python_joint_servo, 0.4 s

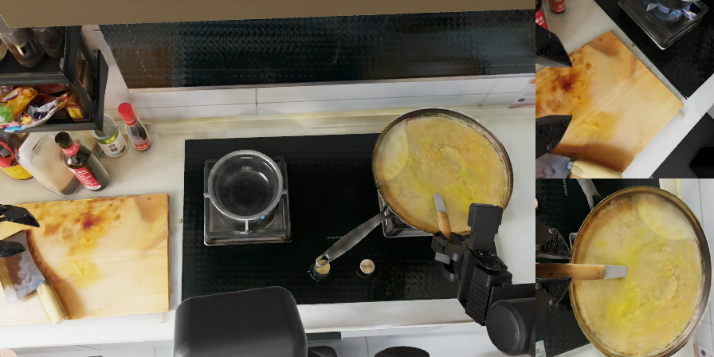R joints 152 -38 -115 -154 -117 -4 -19, 286 -426 220, 57 -10 -81, -15 -99 2, 21. L joints -20 93 -29 -80 17 -58 -71, 338 437 220, 6 -48 -87, -74 56 -36, 54. Camera 36 -35 1211, 38 -3 -93, -5 -100 1
right.servo_j([2.659, -0.657, -2.005, -2.690, -2.036, -0.062, -0.331])
right.gripper.move(0.021)
left.servo_j([-0.347, 1.615, -0.506, -1.396, 0.303, -1.011, -1.241])
left.gripper.move(0.054)

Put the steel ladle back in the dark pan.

right.servo_j([2.659, -0.748, -1.954, -2.659, -1.982, -0.069, -0.387])
right.gripper.move(0.007)
